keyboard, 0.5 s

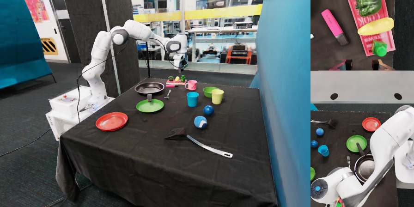R 189 421 1368, -1 100 1, 53 0 85, 34. Camera 548, -3 46 89, 100 7 0

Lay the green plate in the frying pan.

> a54 r1 s128 i4 q24 x1
